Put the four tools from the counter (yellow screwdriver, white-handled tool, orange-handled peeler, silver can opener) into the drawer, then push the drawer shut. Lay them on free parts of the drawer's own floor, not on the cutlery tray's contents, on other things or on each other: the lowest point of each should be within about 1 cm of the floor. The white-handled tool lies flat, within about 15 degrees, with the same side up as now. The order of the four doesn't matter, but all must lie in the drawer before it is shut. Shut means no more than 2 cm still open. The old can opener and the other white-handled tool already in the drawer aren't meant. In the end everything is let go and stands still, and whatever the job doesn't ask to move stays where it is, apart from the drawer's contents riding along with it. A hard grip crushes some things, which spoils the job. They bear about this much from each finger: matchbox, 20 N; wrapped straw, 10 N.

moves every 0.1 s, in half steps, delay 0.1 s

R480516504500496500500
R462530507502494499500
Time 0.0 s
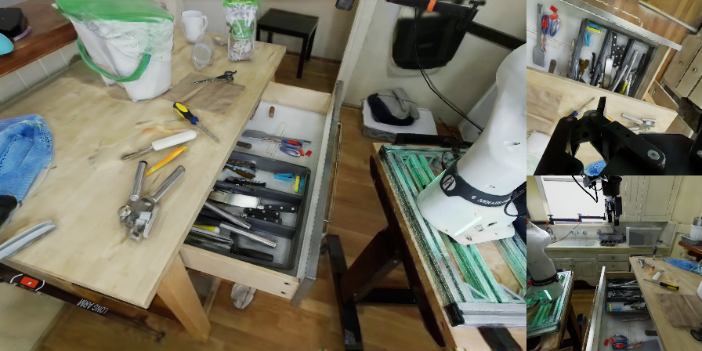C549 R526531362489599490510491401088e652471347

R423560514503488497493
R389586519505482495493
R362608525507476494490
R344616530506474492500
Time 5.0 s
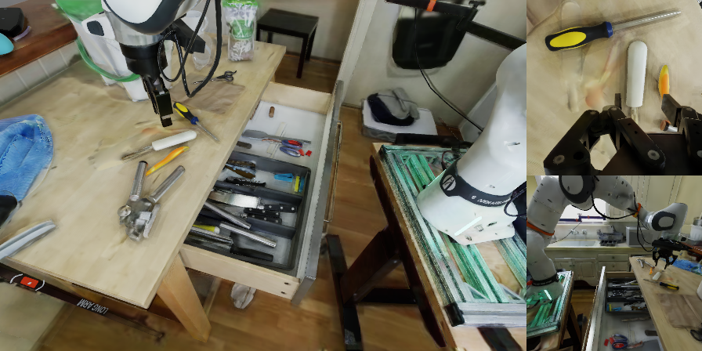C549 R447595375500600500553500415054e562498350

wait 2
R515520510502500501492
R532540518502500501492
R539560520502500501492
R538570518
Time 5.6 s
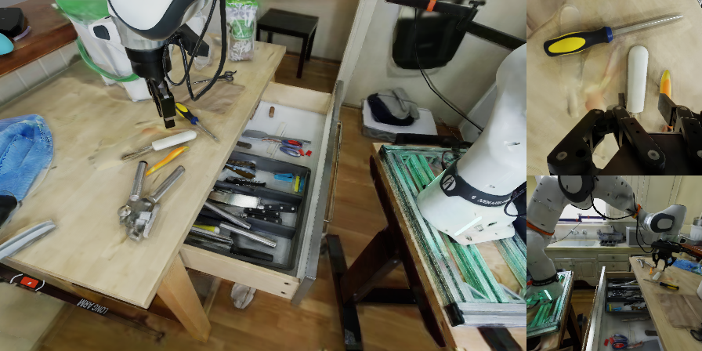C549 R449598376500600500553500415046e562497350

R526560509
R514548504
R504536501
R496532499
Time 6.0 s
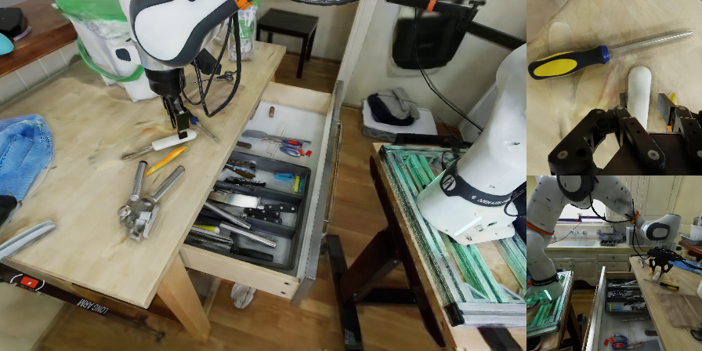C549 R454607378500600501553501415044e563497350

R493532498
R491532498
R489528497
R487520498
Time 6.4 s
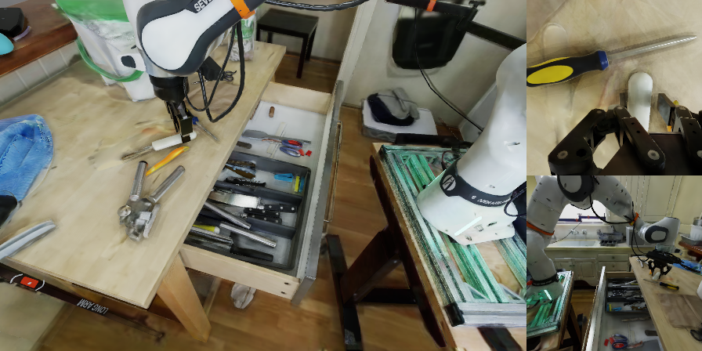C549 R455610379500600501553501415044e562497350

R486514496
R484510496
R486510496
R486510496
R486510496
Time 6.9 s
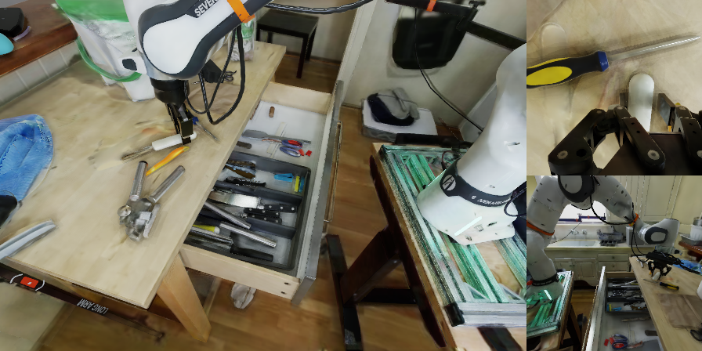C549 R455611379500600501553501415044e562497350

R489508497
R490504501
R490500503
R492498502
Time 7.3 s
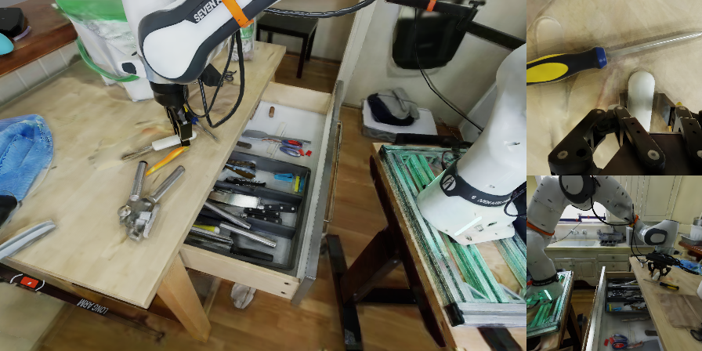C549 R454613378499600501553501415044e561498350

R494498502
hold
hold
hold
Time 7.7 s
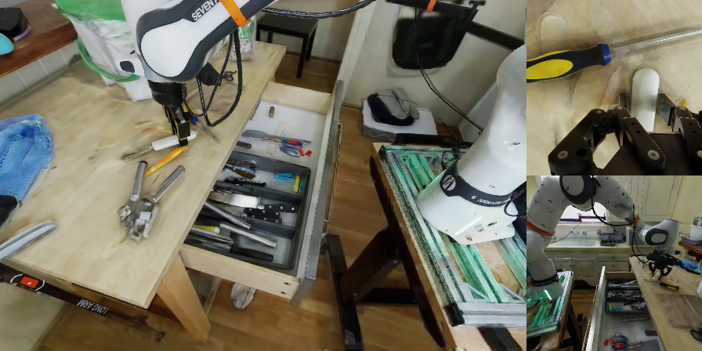C549 R452613378499600501553502415044e561499350

R504500499
R504498499
R504498499
R504498499
R504498499
R504498499
R504498499
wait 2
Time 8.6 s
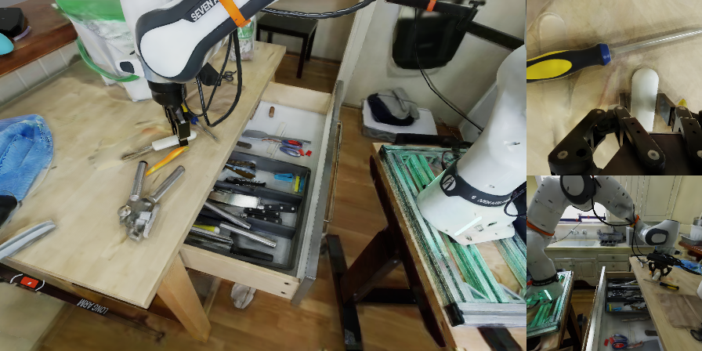C549 R453613378499600501553501415044e561499350

R502498499500500500460
R502498499500500500460
R502498499500500500460
R502498499500500500468
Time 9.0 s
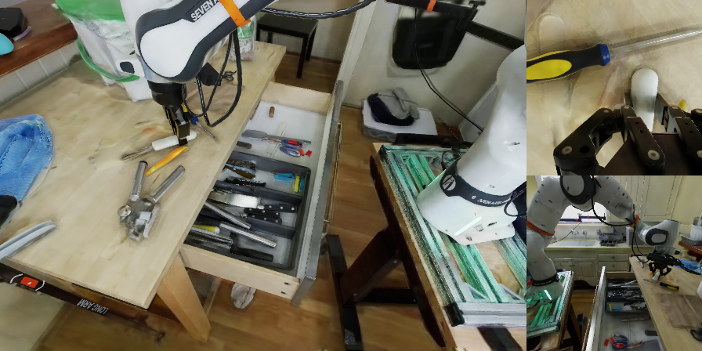C549 R453613378499600501553501415030e561499350

R502498499500500500471
R502498499500500500471
R502498499500500500471
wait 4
R502472501
R502446501
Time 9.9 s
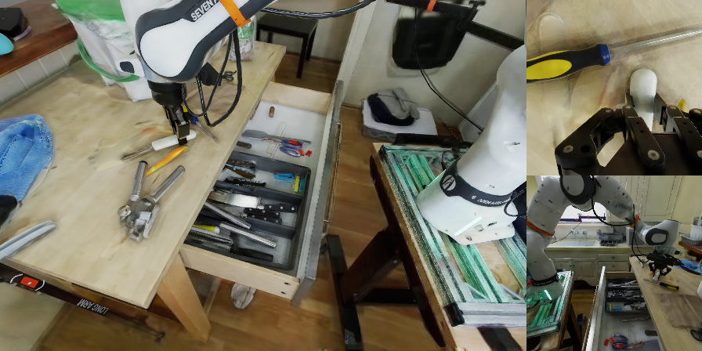C549 R453613378499600501553501415029e561498350

R528408517500494500490
R552382535500490500490
R596402568502480499490
R638436590502472499490
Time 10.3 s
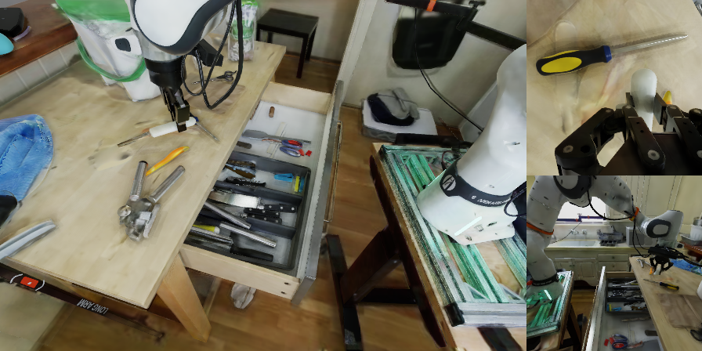C549 R454603379499600499555500416029e564495350

R669474604504466499490
R682498604504464499490
R681506602504462501490
R676506597507460502490
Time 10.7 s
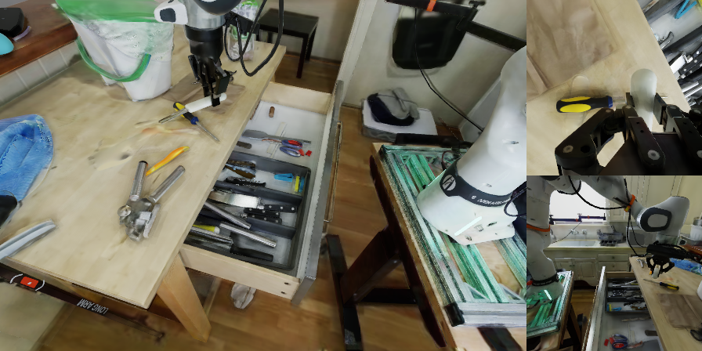C549 R475594395500600497568498426029e579482355

R673504596507460504490
R671502595507460504490
R668502593505460505490
R668502593505460505490
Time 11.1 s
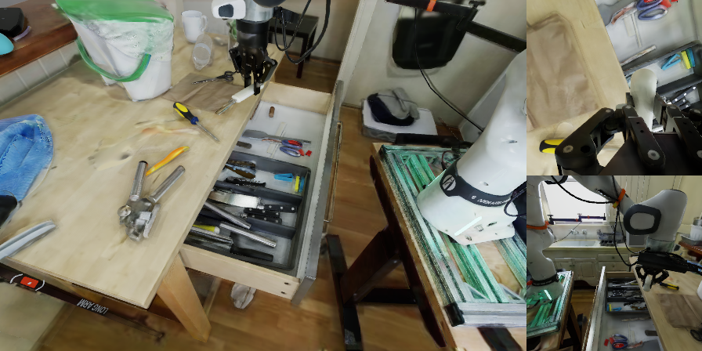C549 R500594411501600497580497440029e592475358

R663508599505460505490
R658514602507462504490
R642536611507466504490
R625558618507472504490
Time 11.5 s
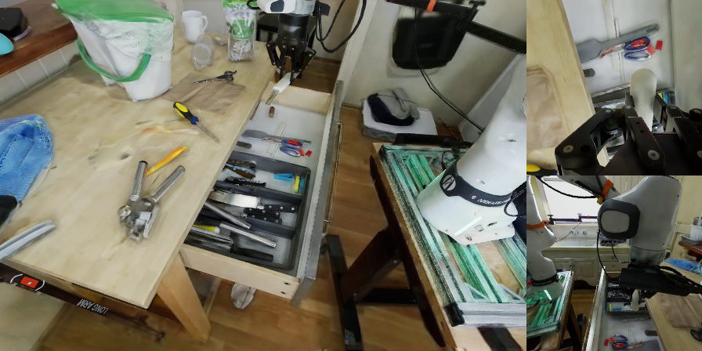C549 R524595426500600496590498456029e603472360

R596588624507480502490
R570612630507486502490
R546632632504492501490
R533642638506494498490
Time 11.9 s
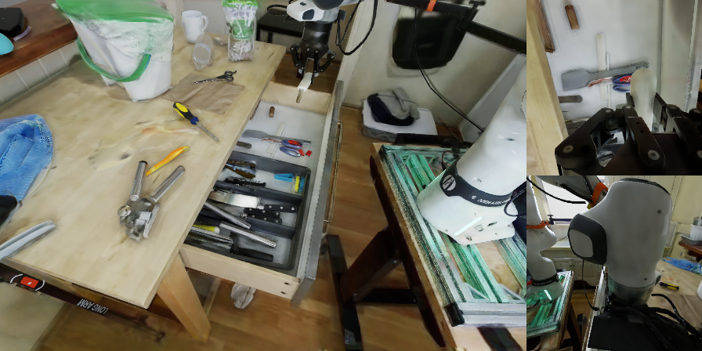C549 R540604443498600497594500465029e602474365

R523636637506496498490
R515626631506496498490
R505606611
R500588596
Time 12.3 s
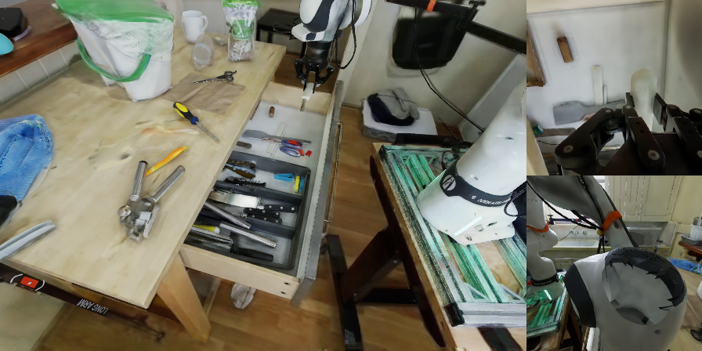C549 R546620457499600498594500466029e591482376

R494564573
R493544554
R490528538
R489518528
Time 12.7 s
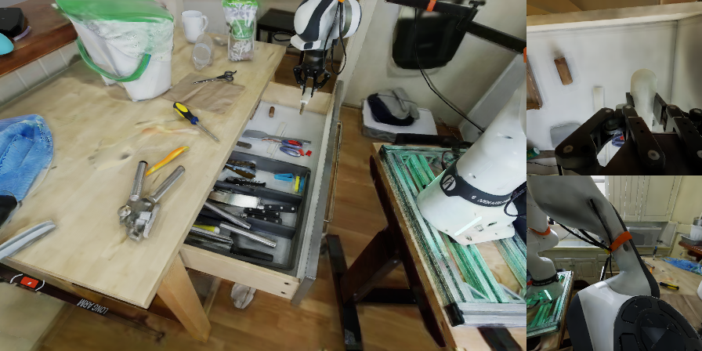C549 R548630467500600497594499467029e586490385

R490512522
R493512519
R495512518
R496512516
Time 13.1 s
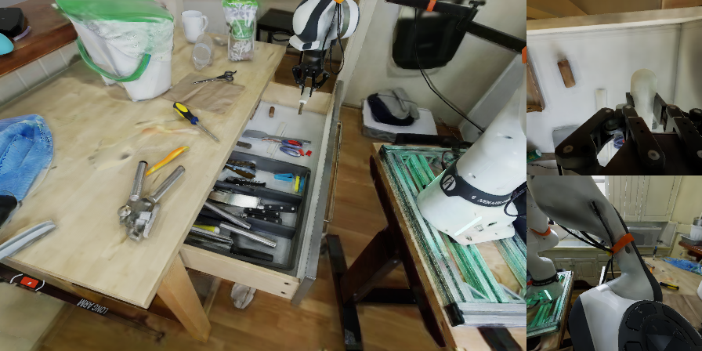C549 R547631469500600498594500467029e585491385

R499510511
R498506507
hold
hold
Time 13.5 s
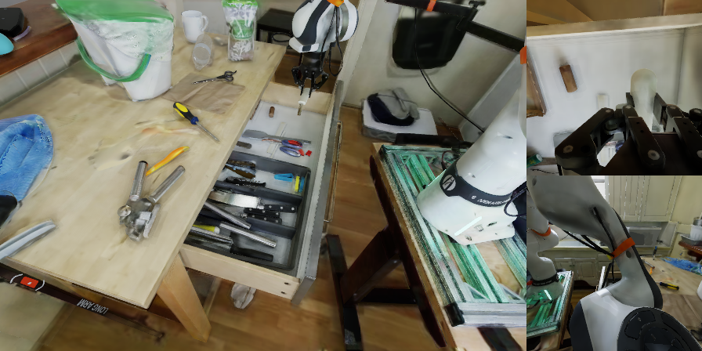C549 R547632471499600500594501467028e584493387

R499496498
R501496498
R501498498
R501498498
R501498498
R501498498
R501498498
R501498498
R501498498
R501498498
R501498498
R501498498
R501498498
R501498498
R501498498
R509516502499490498490
R519536507499478496490
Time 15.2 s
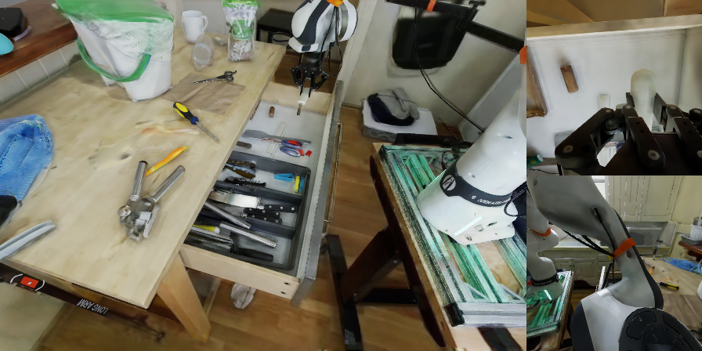C549 R547632471499600500594501467028e584493387

R532570516498460492490
R543602525499448490490
R544612531501446487490
R539612535501448487490e507572577
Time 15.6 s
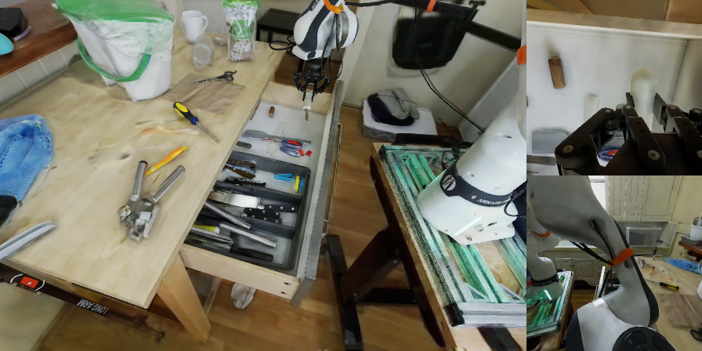C549 R550637471500600498598500482028e584495389

R524596533501460489490e516566570
R513580532502470493490
R506566529503480497490
R501558525503484497490
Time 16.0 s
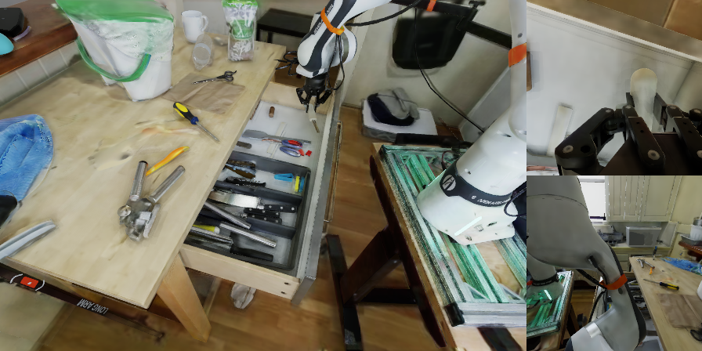C549 R556652473505600498600495503028e586503399

R495552518503488497490e515542539
R494550514501492496490e520540540
R496538516
R499528517
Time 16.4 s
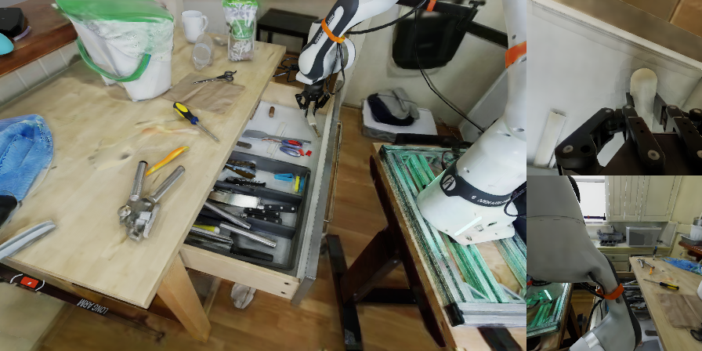C549 R556658473505600499599495509028e587507403

R498520515
R495516512
R494516508
R498516507
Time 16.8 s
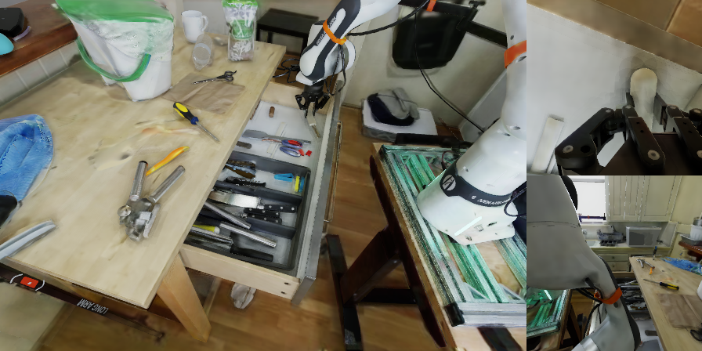C549 R556659474506600499599495509028e589509405

R500512506
R501506504
R503502503
R502498499
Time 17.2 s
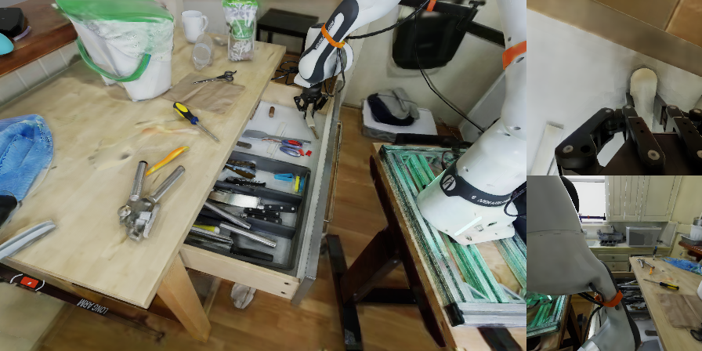C549 R556661475507600499599493509028e589510406

hold
hold
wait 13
R501498498500500500514
R501498498500500500514
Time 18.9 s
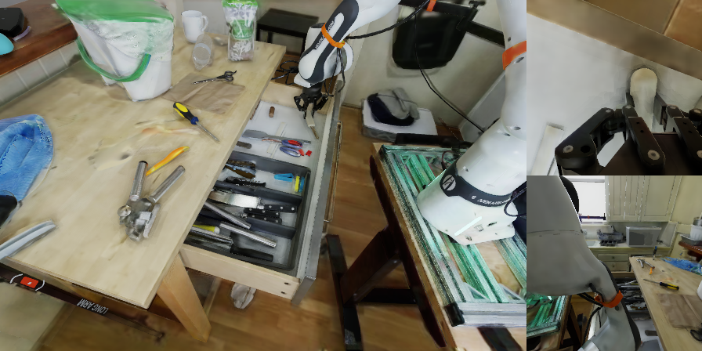C549 R556661476507600499599493509029e589511406

R501498498500500500514
R501498498500500500507
hold
hold
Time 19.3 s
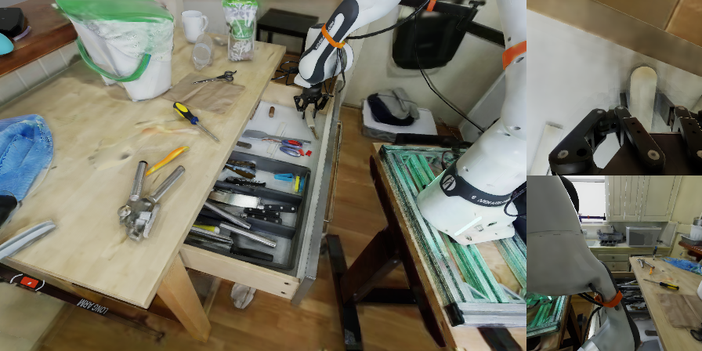C549 R556662475507600499599493509043e589511406

hold
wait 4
R500474500
R500446500
R492398488
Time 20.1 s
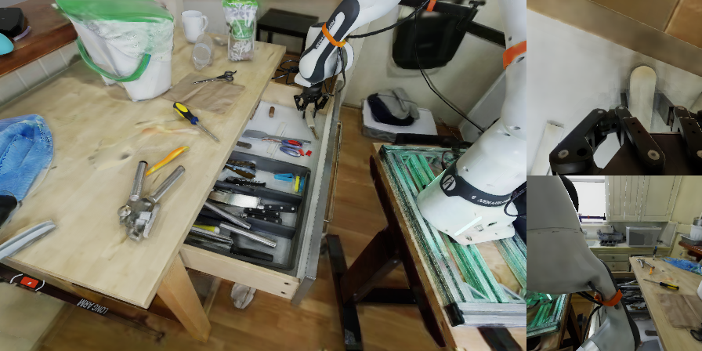C549 R556661475507600499599493509042e589510405

R488360472e545400448
R476336445e549382426
R467326420
R464328404
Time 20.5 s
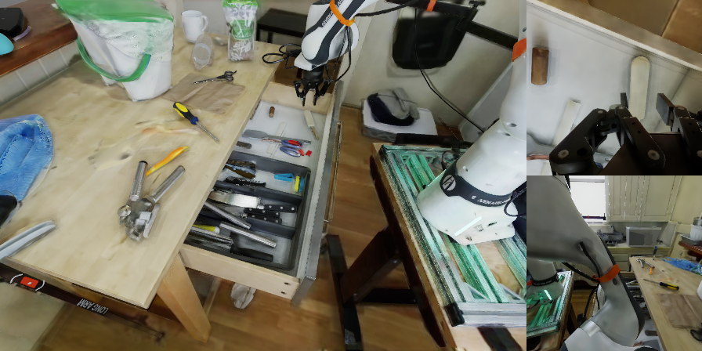C549 R552642473506600500599494510042e594498398

R464332396
R461338393
R458342391
R448358384498504499500
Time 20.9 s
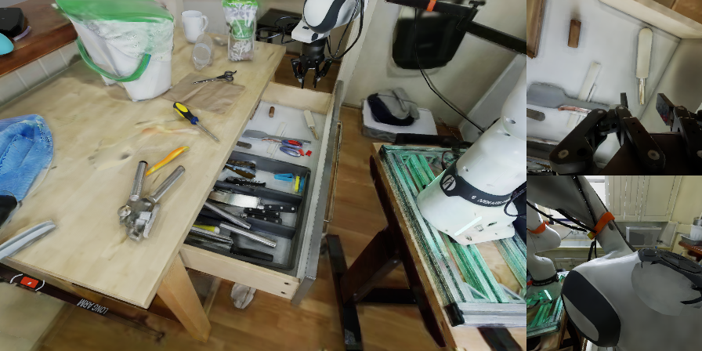C549 R545616460506600500599494510042e600482383

R439372374498506501500
R422404360494512502500
R409430349490516503500
R399460342488518503500
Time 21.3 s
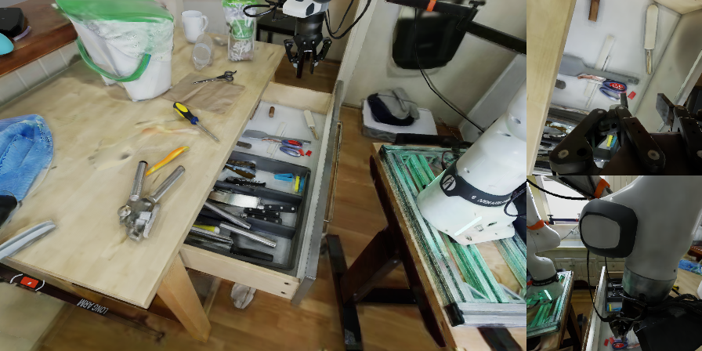C549 R535597443507600500599493508042e604474368

R392480342487520504500
R388494343487520506500
R387498343485522506500
R387496343485522506500
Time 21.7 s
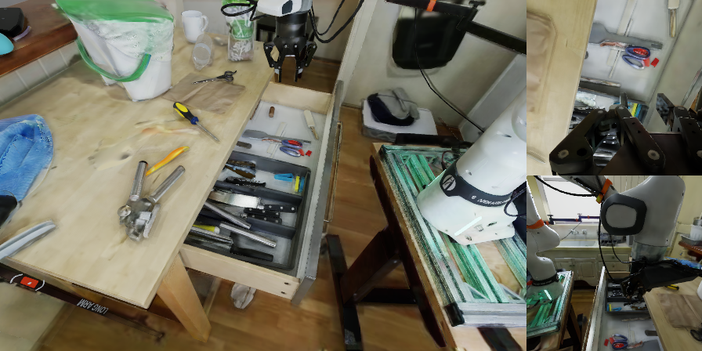C549 R520593419506600497600495501042e604472361

R385494344485522504500
R383492346485522504500
R377492348485522504500
R372492349485522504500
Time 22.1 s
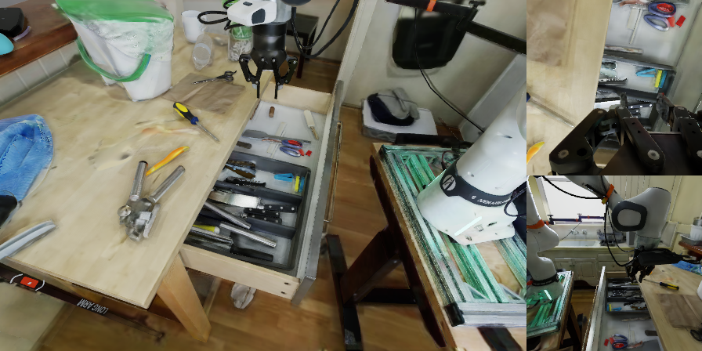C549 R505592396503600493600497492042e601472357

R365496349483522505500
R363498348483522505500
R358500347481522505500
R357502348481522505500
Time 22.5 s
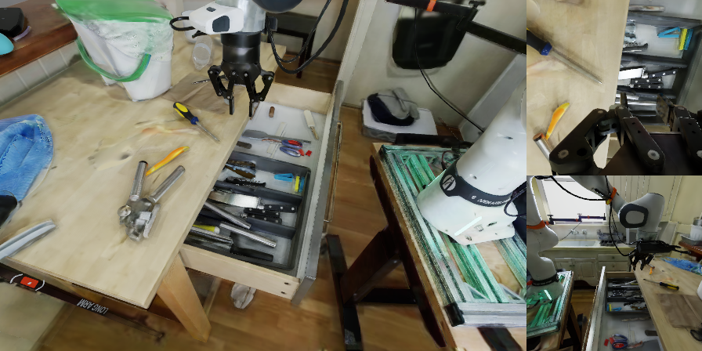C549 R489590373500599489599499484042e596473356

R354502346481522505500
R358502351483522507500
R359504355483522507500
R373506374485520506500
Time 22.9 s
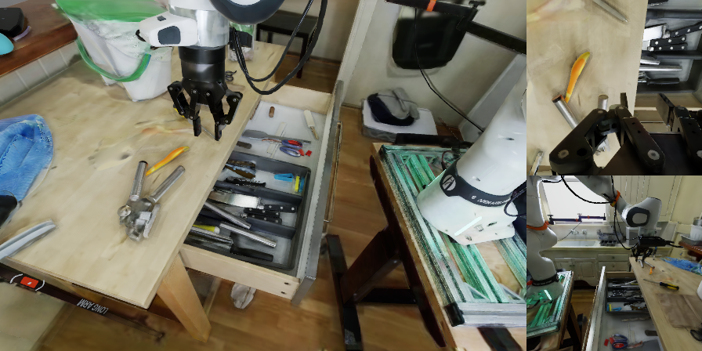C549 R473589351496599485597500475042e587477355

R384506392487516506500
R402508420490512503500
R418508440492510502500
R435510462494508502500
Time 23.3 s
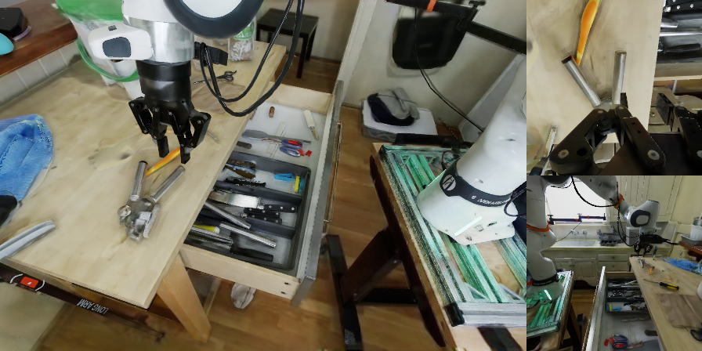C549 R462588335493598481595501468042e580481354

R450510477496506501500
R461510488
R468508490
R471508492
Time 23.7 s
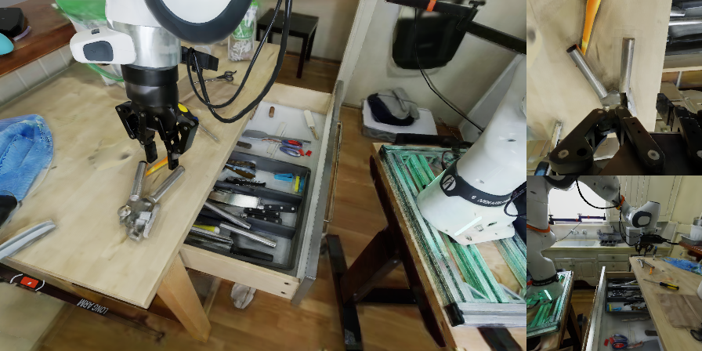C549 R458588333492598480594501466042e577484354

R473508491
R474508491
R477508492
R482506497
